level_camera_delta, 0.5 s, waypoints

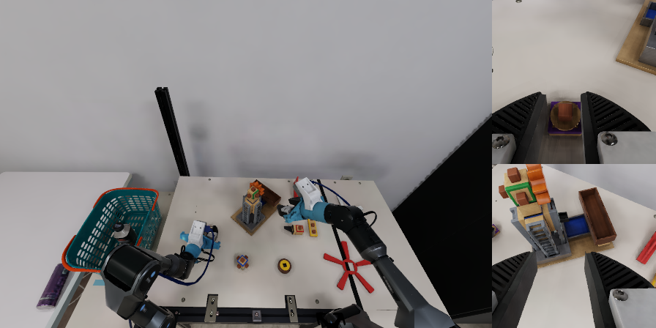R 164 616 404, -45 67 59, 84 8 54, 47. L -136 823 416, 23 49 84, 97 0 -26, 30. Camera 853, 2 71 70, 100 -3 0

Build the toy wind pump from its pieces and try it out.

R500500500500500500501 L500502497498501500470
